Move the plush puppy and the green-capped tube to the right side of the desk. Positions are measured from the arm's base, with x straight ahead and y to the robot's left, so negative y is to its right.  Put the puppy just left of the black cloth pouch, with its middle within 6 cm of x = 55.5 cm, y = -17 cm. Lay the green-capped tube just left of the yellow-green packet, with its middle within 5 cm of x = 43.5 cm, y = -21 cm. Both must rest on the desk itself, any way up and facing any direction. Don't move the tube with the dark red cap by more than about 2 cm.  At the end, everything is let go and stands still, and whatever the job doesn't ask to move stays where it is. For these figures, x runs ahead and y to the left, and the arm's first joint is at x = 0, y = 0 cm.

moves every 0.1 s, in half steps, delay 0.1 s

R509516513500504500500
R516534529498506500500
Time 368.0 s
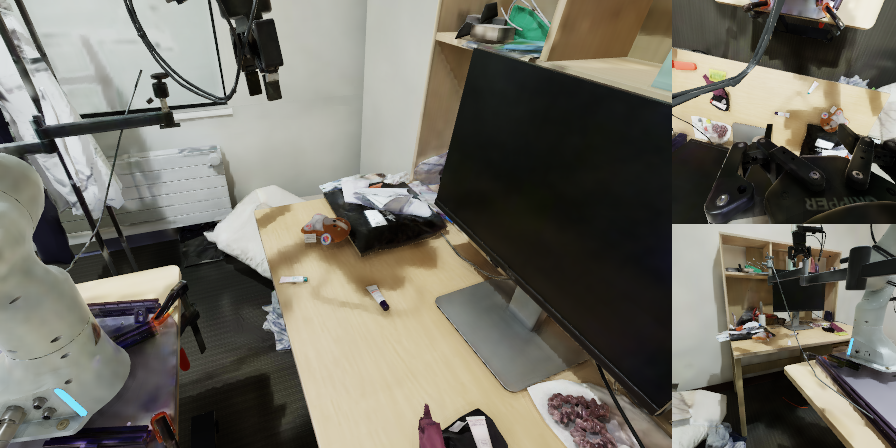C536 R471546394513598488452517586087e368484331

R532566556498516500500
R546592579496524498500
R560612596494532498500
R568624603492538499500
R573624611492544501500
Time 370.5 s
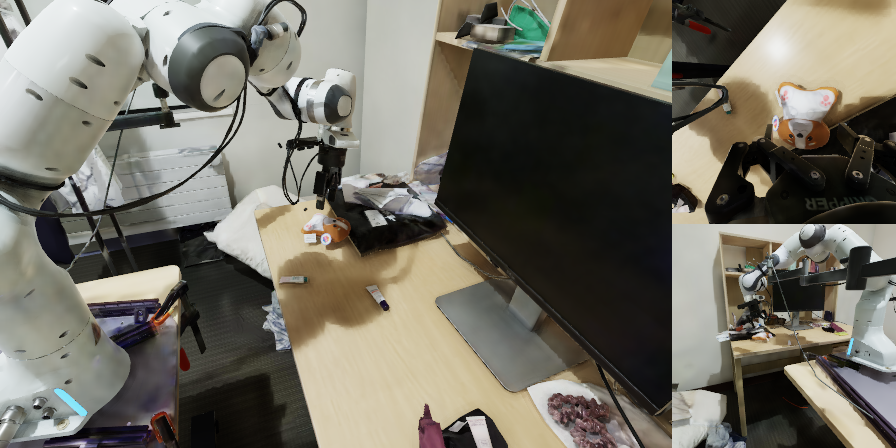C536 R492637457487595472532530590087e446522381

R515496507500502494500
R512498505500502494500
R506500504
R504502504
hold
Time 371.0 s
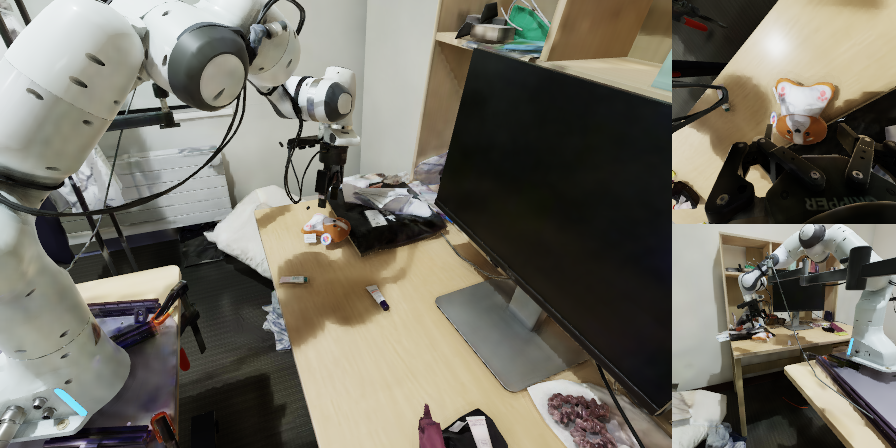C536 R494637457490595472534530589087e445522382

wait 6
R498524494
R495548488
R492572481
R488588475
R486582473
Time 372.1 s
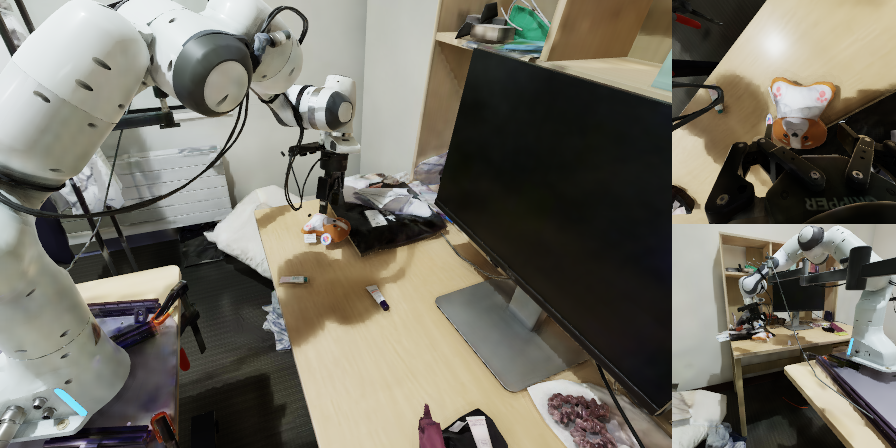C536 R494645457490596473534529590087e447525383

R484570473
R486550477
R488536481
R491522483
R491514487
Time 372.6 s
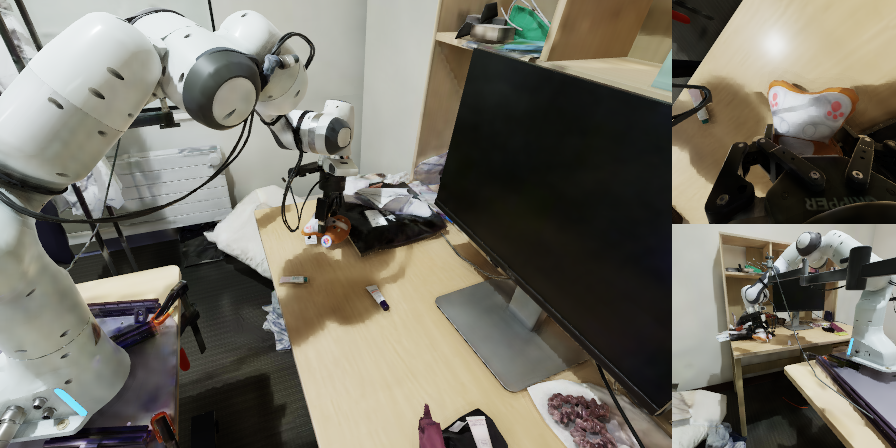C536 R493656454489596473534529589087e448529384

R491508489
R491502491
R491500491
R491500491
R493498491
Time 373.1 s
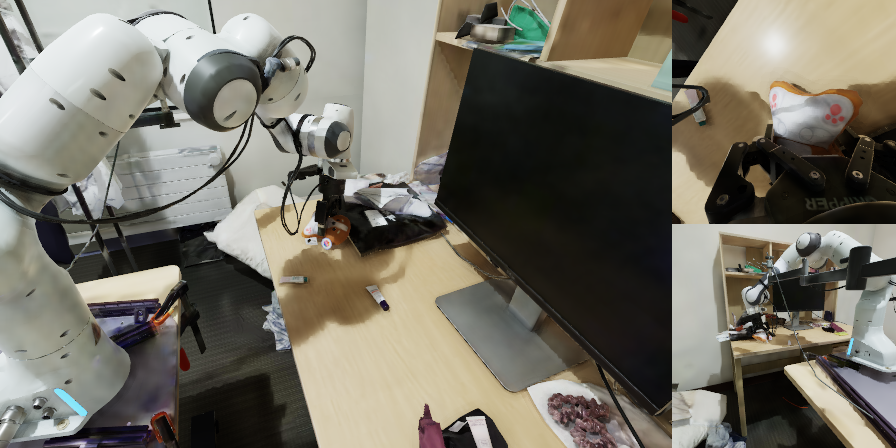C536 R493658453489596473534529590087e449530384

R495496490
R497492492500498500460
R500490494500498500460
R500490496500498500460
R500492498500498500460
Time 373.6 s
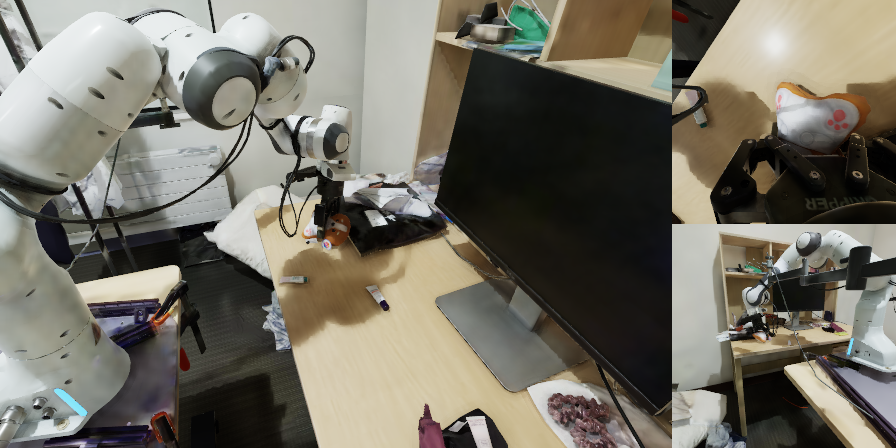C536 R492658453490596472534529590066e448529383

R500496498500498500460
R500500498500498500460
R500502500500498500460
hold
hold
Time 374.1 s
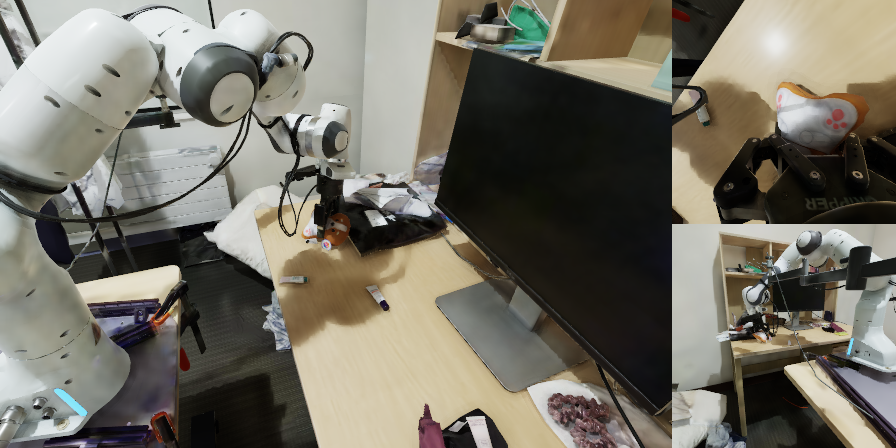C536 R492657452490596472533529590066e448527383

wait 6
R502474500
R502448500
R510406475
R514370449
R528382393498506504490
R534406351498508506490
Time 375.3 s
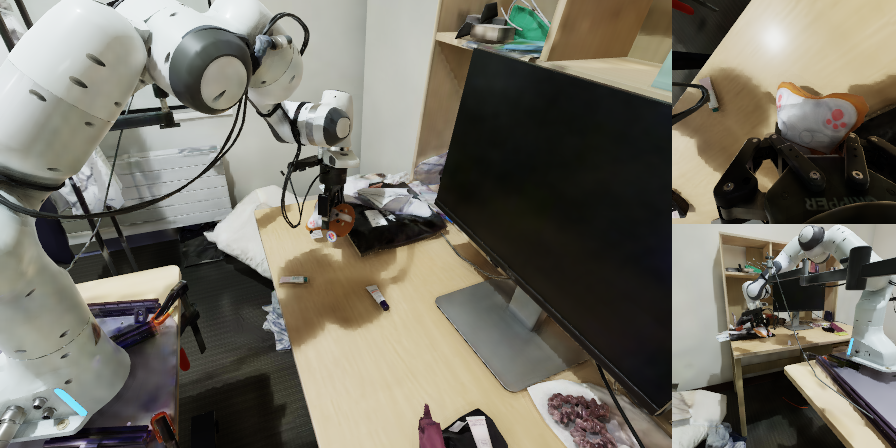C536 R497644449494596473533528590066e446520378

R540446318499510508490
R541476304501512508490
R541492308503512508490
R539498314504514506490
R540496322504514506490
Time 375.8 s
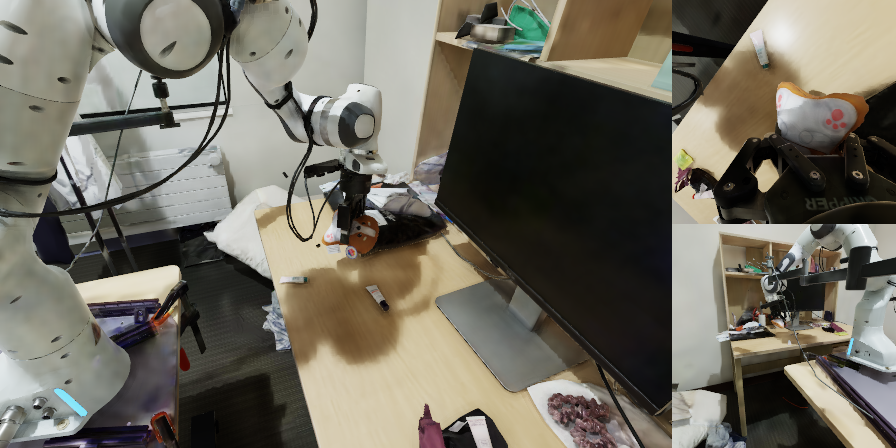C536 R509638417491595471537530588066e445508365

R541492328504514504490
R543490332504512504490
R545490336504512504490
R547492336506512504490
R551494337506512502490
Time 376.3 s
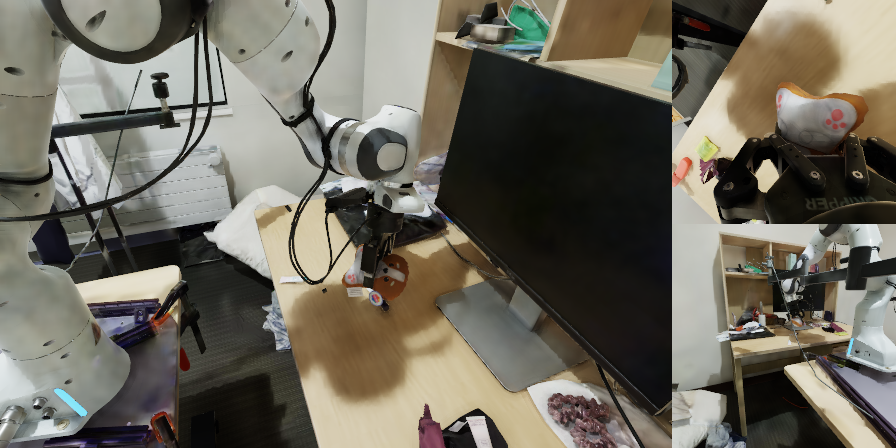C536 R522637378488595471543531585066e446503351

R553498339506512502490
R555500339506510502490
R549528360506508502490
R547554380506506502490
R536582425506504504490
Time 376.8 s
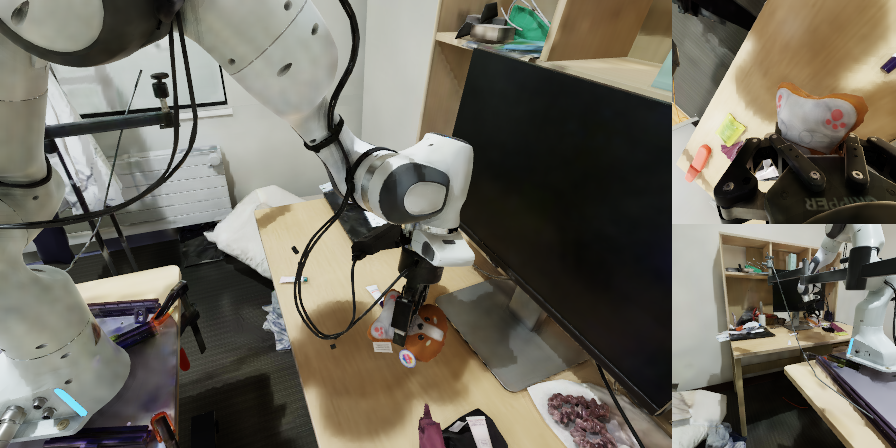C536 R531637348487595472547530583066e448503343

R527604460
R523602492
R523592506
R523568510
R523548506
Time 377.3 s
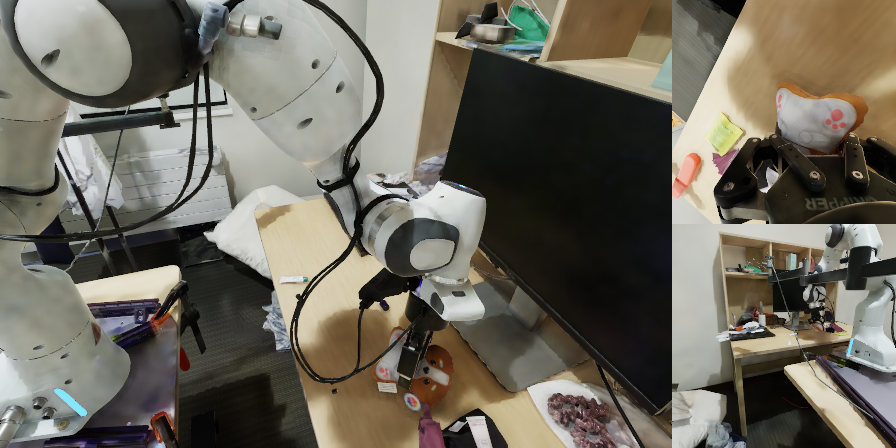C536 R533653340485596475548529583066e454510339

R520528504
R520516504
R518512505498500498522
R516510505498500498522
R514512503498500498522
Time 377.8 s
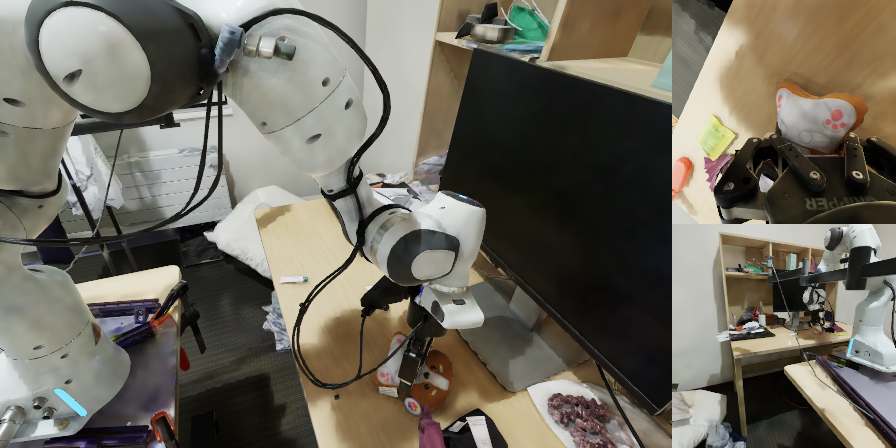C536 R534655340485596475547529583073e457513340

R514512503498502500514
R512512501498502500505
R510512501
R504508500
hold
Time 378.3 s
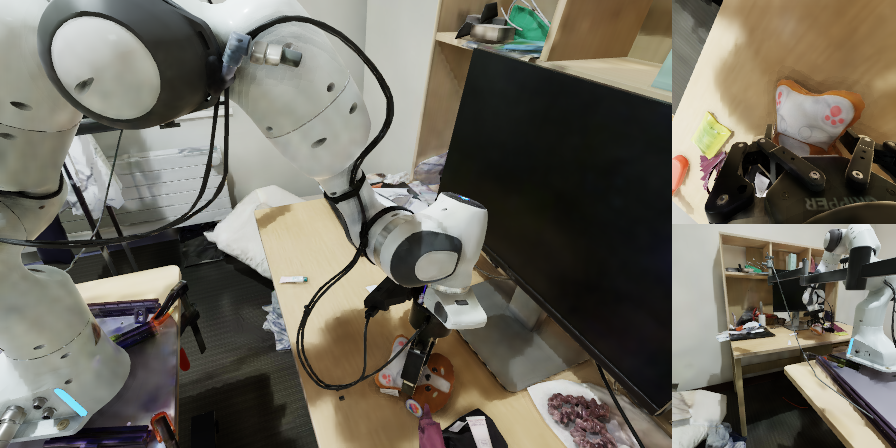C536 R536657340486596475547529583087e458514340

hold
R498494498
R496494498
R496494500
R496496500
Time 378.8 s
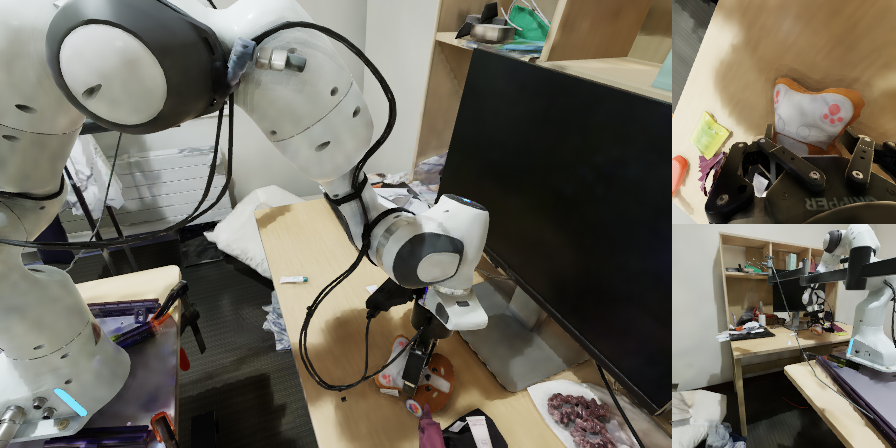C536 R536657340485596475548529583087e458515340

R496496500
R496496500
R498496500
R498496500
R498496500
R498496500
R498496500
R498496500
R496498500
hold
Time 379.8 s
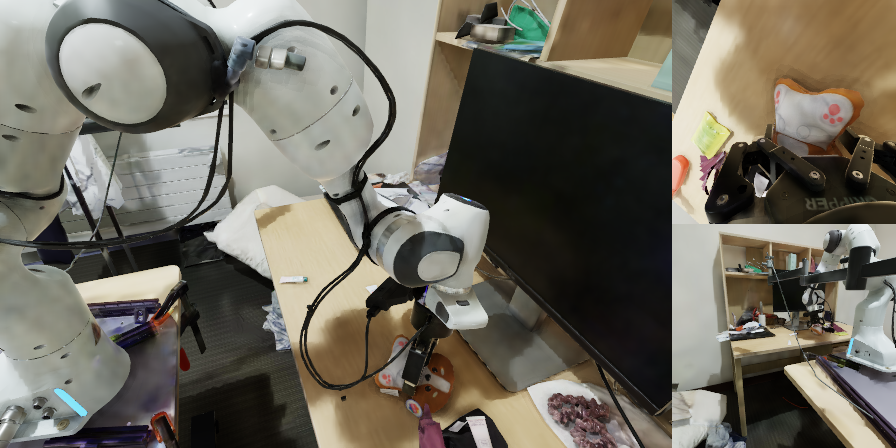C536 R536657340485596474548530583087e458515340

hold
R496500500
R496500500
R496500500
hold
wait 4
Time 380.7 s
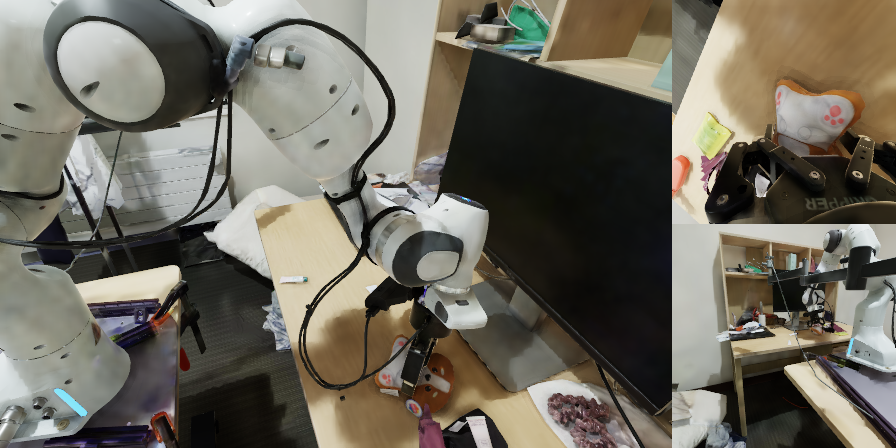C536 R536656340485595474548530583087e457513340

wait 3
R505476508
R509450513
R514402529
R517364541
R494348573506494500500
R468350599510488497500
R419398621516480497462
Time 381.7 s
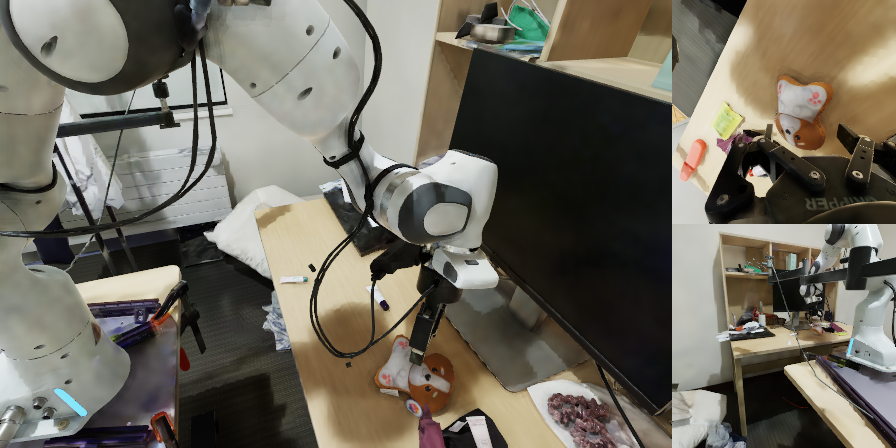C536 R538638346487596474548529583087e450506342

R378446630518474499462
R350486630520468498466
R344508627524466496476
R343512625526464494486
R347508620528464494500
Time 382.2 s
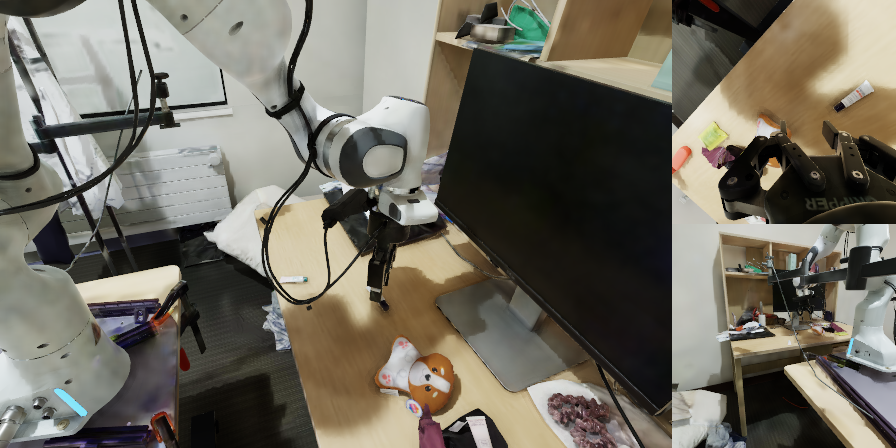C536 R514630374494598482531519593049e433493346

R351504620526464494500
R355500622526466494500
R359508621524470494500
R365518621522472494500
R393540599516480497500
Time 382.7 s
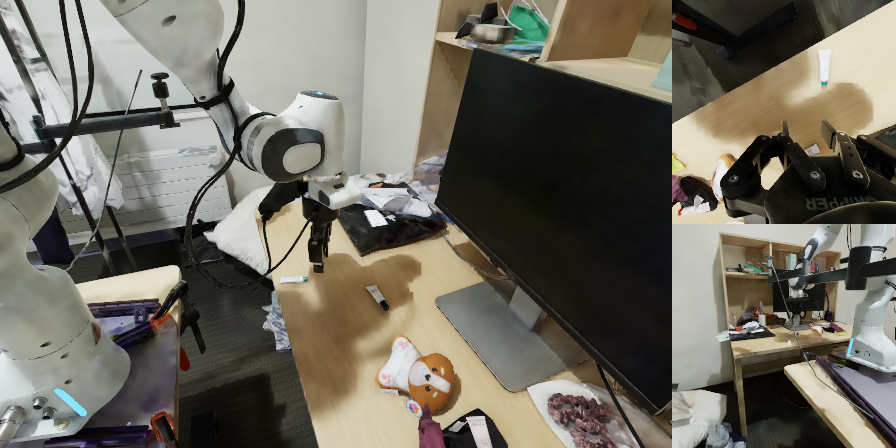C536 R489632396498600494513506599049e421487349

R422558576512488497500
R460558549508496499500
R488556531506500500500
R508542521
R517528517
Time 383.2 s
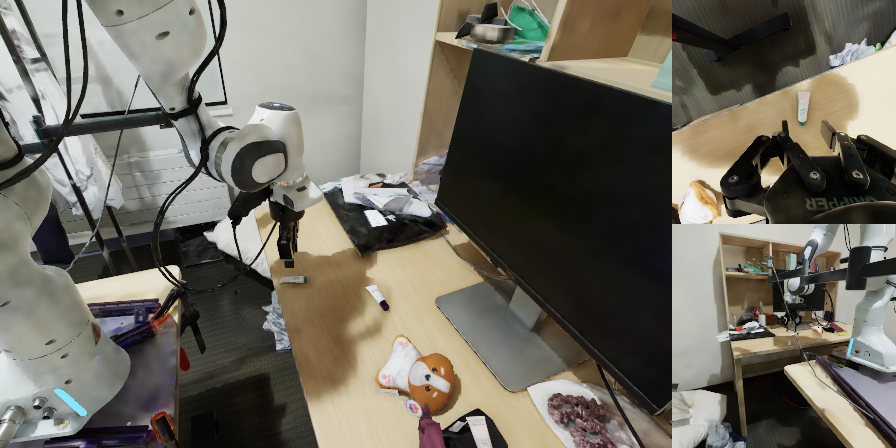C536 R473641406499600498505502600049e420488352

R519516517
R520510519
R520506521
R520506521
R518508519
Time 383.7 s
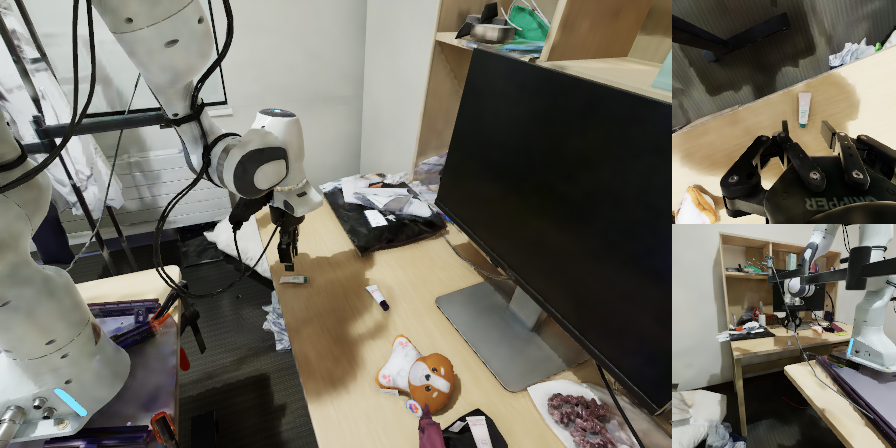C536 R474642406500600499505501600049e423489353

R513508515
R509506509
R504504504
hold
hold
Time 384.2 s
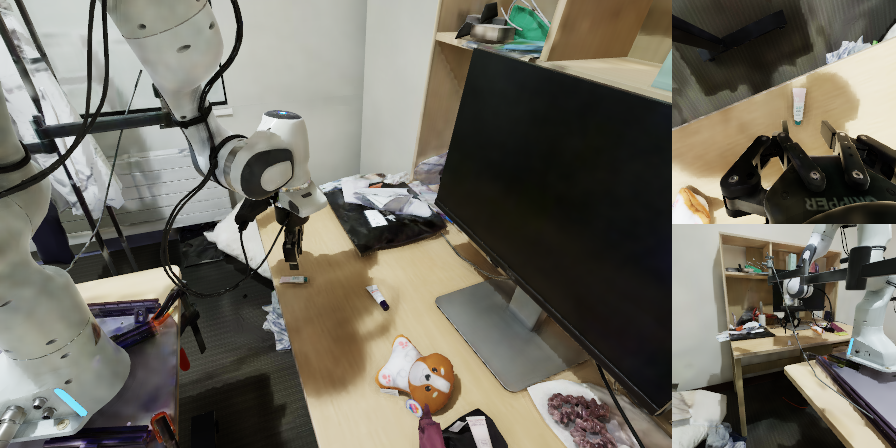C536 R476643408500600500506500600049e425490353

R498496498
R498496498
R498496498
R498496498
R498496498
R498496498
R498496498
R498496496
R498496496
R498496496
R498496496
R498498496
R496500496
R496500496
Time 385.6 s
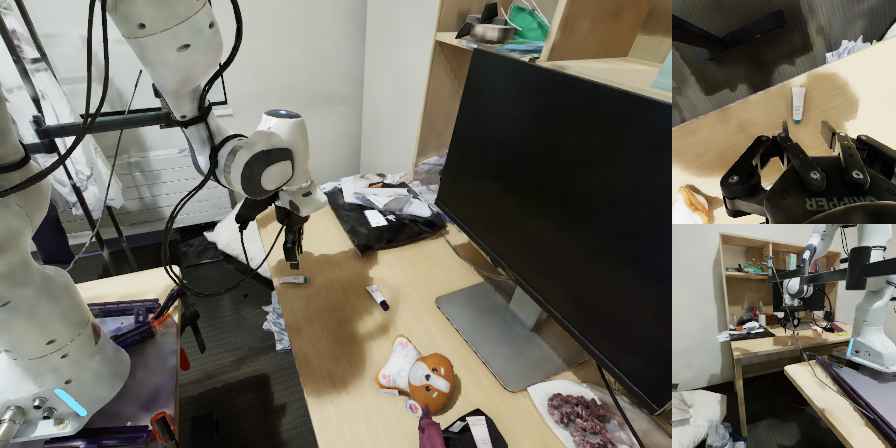C536 R476643408500600500506500600049e425490353

hold
hold
hold
R502524502
R502550502
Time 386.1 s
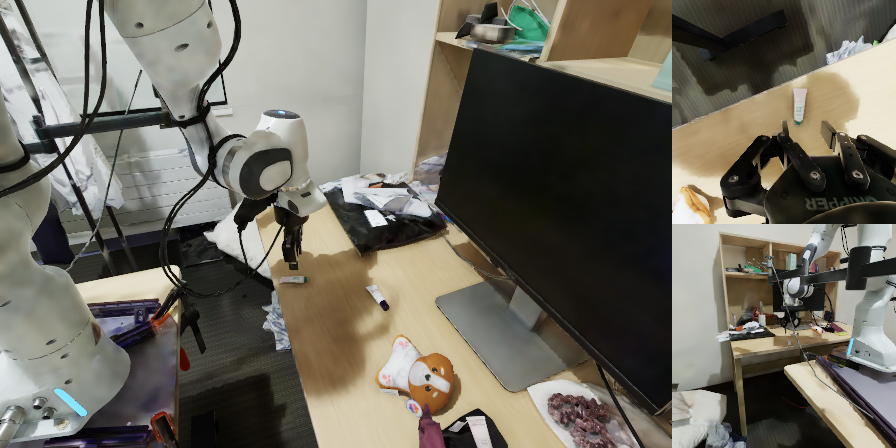C536 R476643407500600500506500600049e426490354

R502572504
R500590506
R503590508
R507582511
R511562513
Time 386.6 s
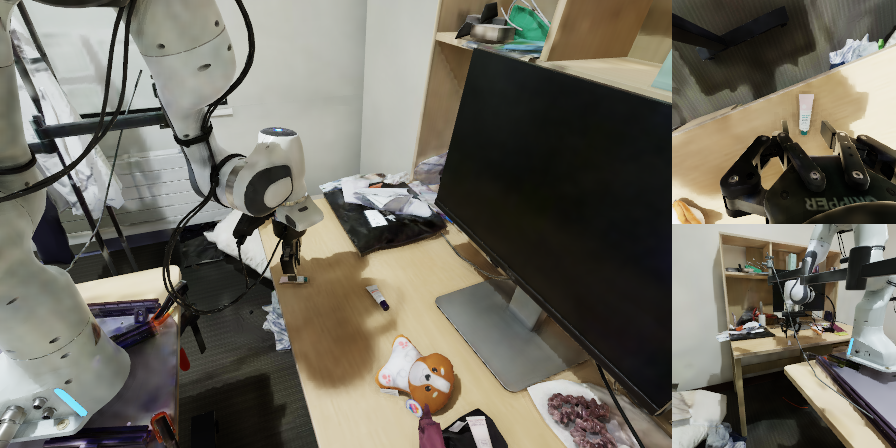C536 R474653406500600499505501600049e431494357

R515548515
R515534513
R515524513
R515520511
R513518511
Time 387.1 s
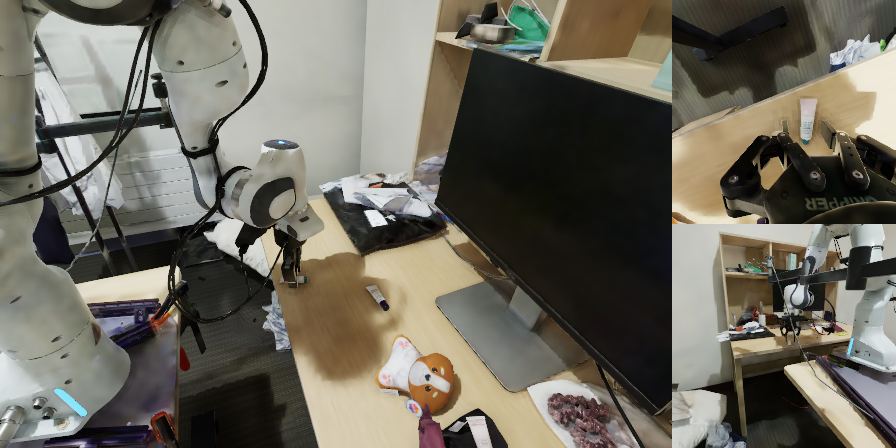C536 R474657407500600500506500600049e435497359

R513518509500500500460
R513518509500500500460
R511518507500500500460
R506514506500500500464
R504510504500500500474
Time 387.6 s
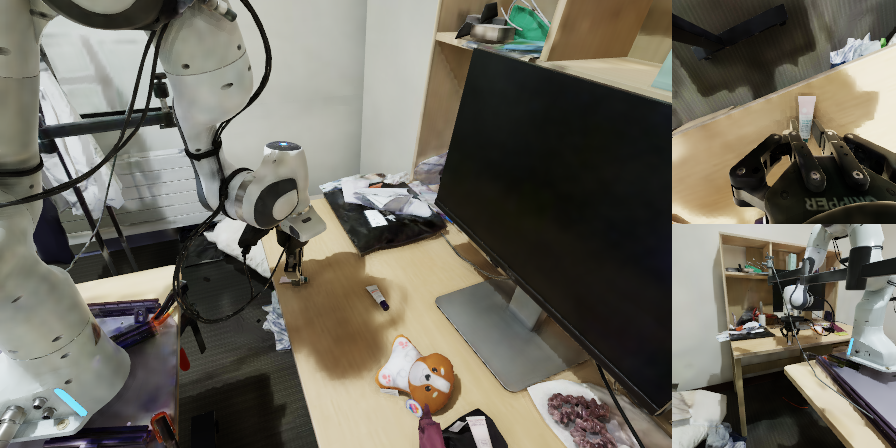C536 R476658408500600500506500600017e436498360

R500502502500500500483
R498502498500500502486
R498500498500500502486
R498500498500500502486
hold
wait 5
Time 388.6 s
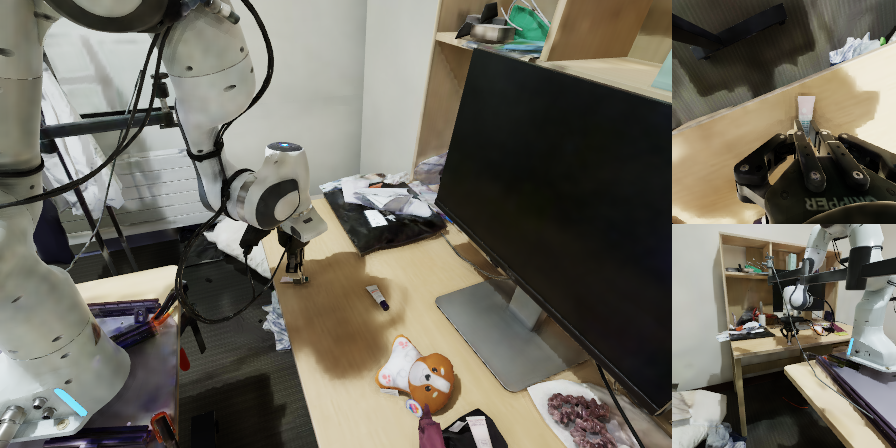C536 R476658408500600500506500600015e436499360

hold
hold
hold
R498476498
R498452498
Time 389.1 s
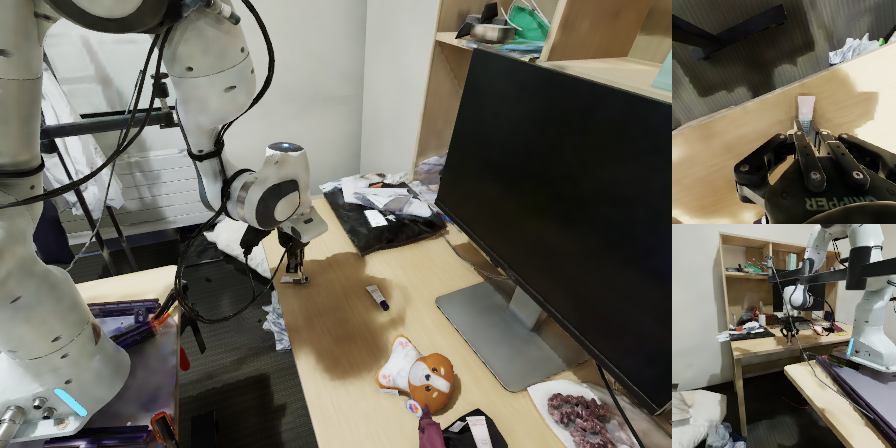C536 R476658408500600500506500600015e436498359

R506408479
R517368463
R537362413498492494490
R548374366497488492490
R553414329497482492490
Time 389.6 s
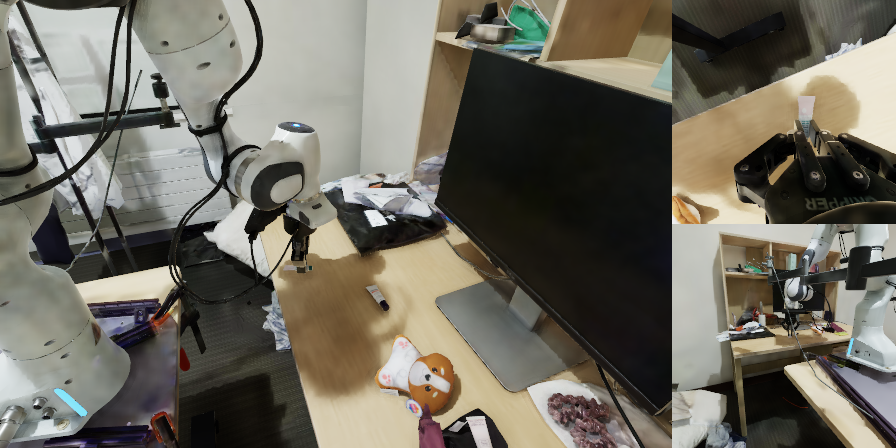C536 R482643402497600502503499600015e429492351

R553448313497480492490
R553470313498478494490
R556480319498476496490
R560482325498476496490
R563482329498474496490
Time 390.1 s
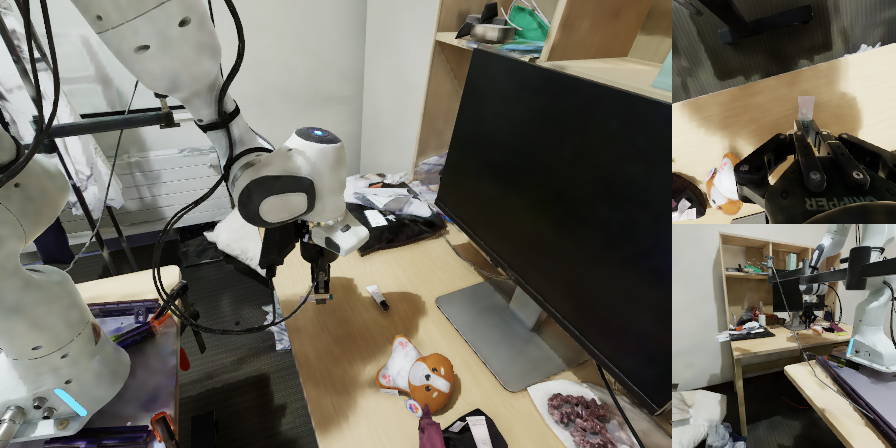C536 R493639371498600501491499600015e423487342

R567480332498476494490
R571480336498476496490
R574490340500478496490
R578502341500480498490
R570538366500486500490
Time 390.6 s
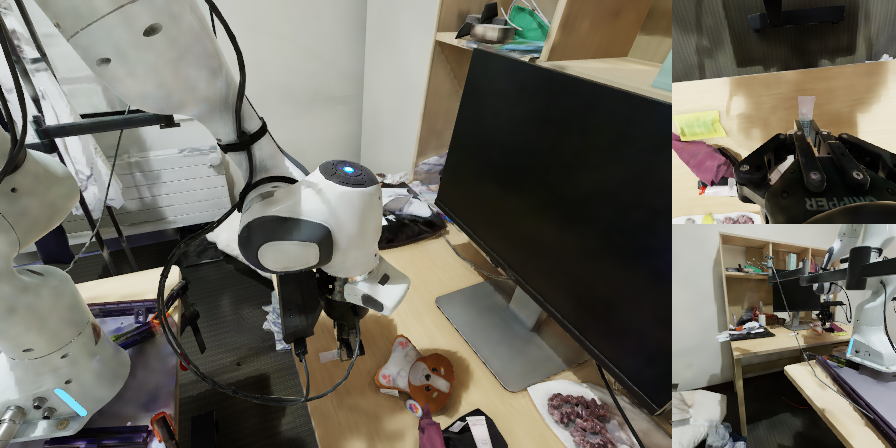C536 R504637339500600500476500597015e426488334

R561568389500490500490
R545588432
R537596461
R531584482498496496490
R525566490496496494490
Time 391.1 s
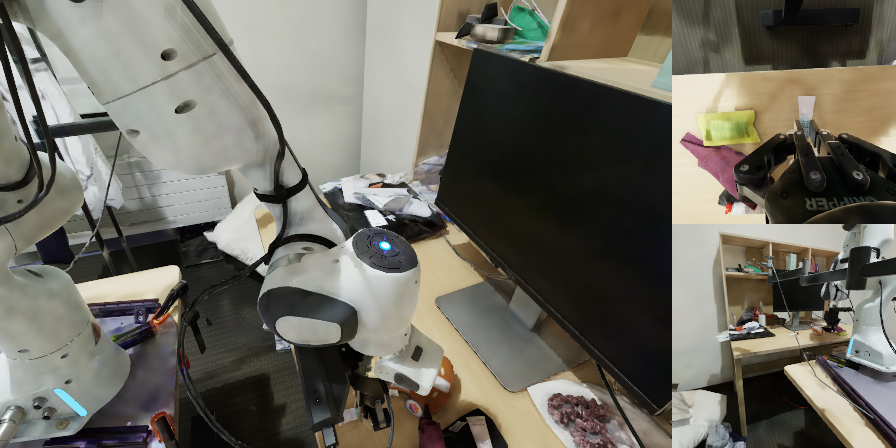C536 R511652322497600502472497596015e439496325

R523542490494498494490
R523522490494498494490
R521504492493498492490
R521494492493498492490
R517494493493498492528
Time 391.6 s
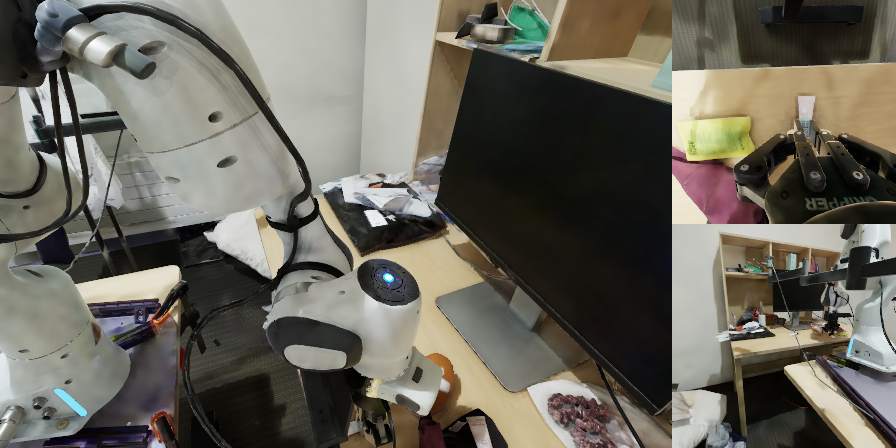C536 R512658322497600503472497596015e445501324

R515494493494500494528
R515494493494500494527
R515494493494500494517
R514494495496500494508
R508496497
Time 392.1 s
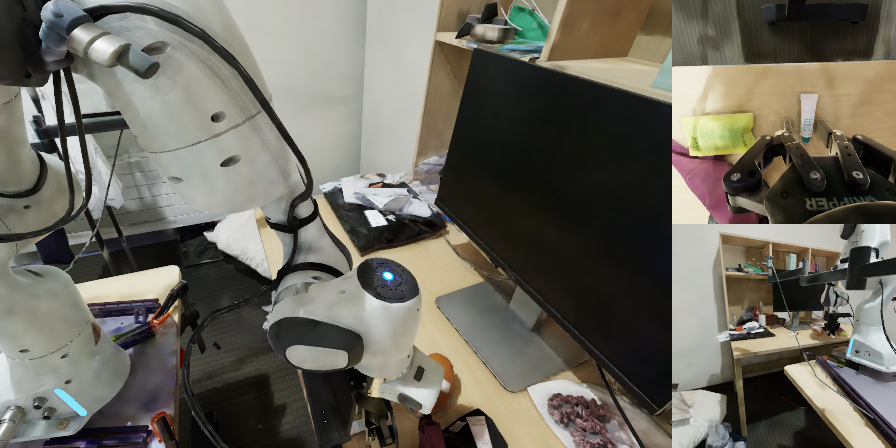C536 R513658321499600501471499596042e445501324

R504496498
hold
hold
hold
hold
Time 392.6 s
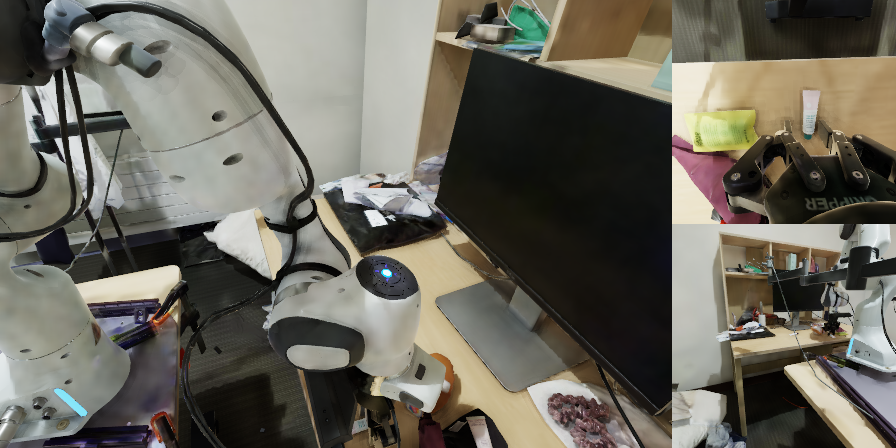C536 R514658320500600500471500596042e444501325

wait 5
R498476500
R498456500
R498414500
R492380503
R486348505
R478330506
R473342508
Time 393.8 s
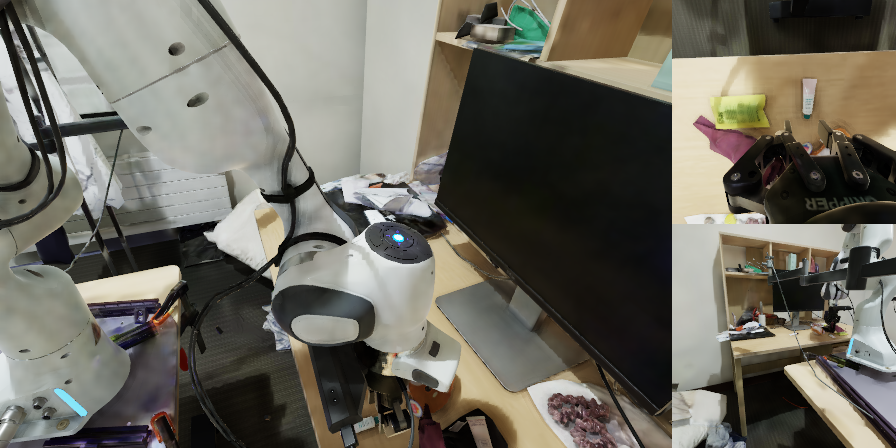C536 R518639319501600499472502596042e434493327

R469362509
R469404511
R471438510504498504500
R475470510504498504500
R477490512506498504500
